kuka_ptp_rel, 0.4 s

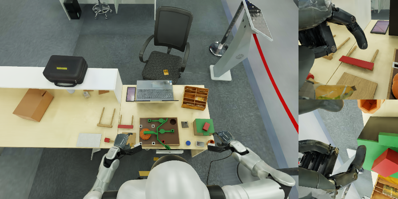R joints -32 -81 63 -98 15 -13 3, 325 -442 138, 13 10 -99, 94 30 15, 55, tips 25 100 130, 18 160 138, 2 107 74, -20 110 78, -39 109 74. L joints -5 17 -19 -119 -51 -28 17, 342 173 180, 17 -35 -92, -98 -7 -16, 56, tips 55 -101 121, 63 -164 129, 28 -105 68, 7 -114 72, -12 -119 68. Camera 79 48 1291, 46 -1 -89, -4 -100 -1

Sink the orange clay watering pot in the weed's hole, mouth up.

R: PTP_REL {A1 2.00, A2 3.47, A3 0.68, A4 2.43, A5 -6.03, A6 -1.18, A7 3.91}
R: GRIP(60.0)
L: GRIP(58.9)
